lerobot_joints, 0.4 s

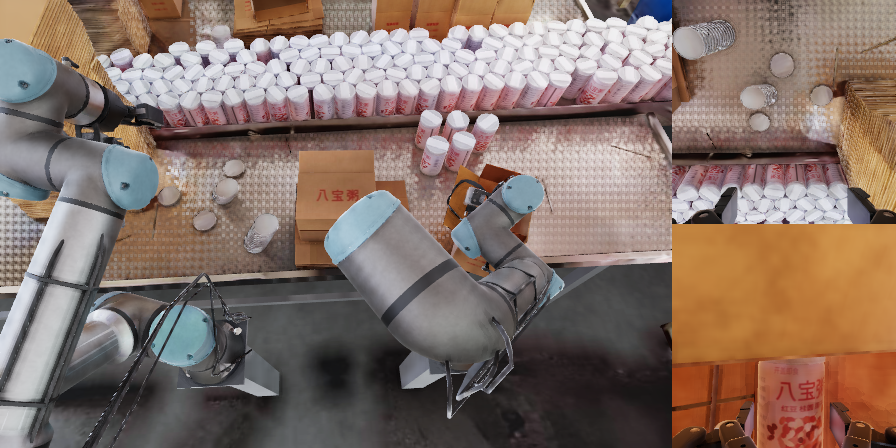R joints 33 -116 159 -153 -78 60, 313 -437 74, 35 -17 -92, 84 -38 39, 66. L joints 72 -127 113 -104 -81 -15, 371 373 423, 50 1 -87, 0 100 1, 88. Camera -190 -13 1020, 47 0 -88, -5 -100 -2
{"right_j1.pos": 33.5, "right_j2.pos": -115.8, "right_j3.pos": 158.9, "right_j4.pos": -152.8, "right_j5.pos": -78.4, "right_j6.pos": 60.2, "right_grip.pos": 75, "left_j1.pos": 72.4, "left_j2.pos": -127.1, "left_j3.pos": 112.9, "left_j4.pos": -103.9, "left_j5.pos": -80.8, "left_j6.pos": -15.0, "left_grip.pos": 100}

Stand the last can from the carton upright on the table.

{"right_j1.pos": 33.8, "right_j2.pos": -112.5, "right_j3.pos": 159.3, "right_j4.pos": -156.6, "right_j5.pos": -78.7, "right_j6.pos": 60.5, "right_grip.pos": 75, "left_j1.pos": 72.4, "left_j2.pos": -127.1, "left_j3.pos": 112.9, "left_j4.pos": -103.9, "left_j5.pos": -80.8, "left_j6.pos": -15.0, "left_grip.pos": 100}
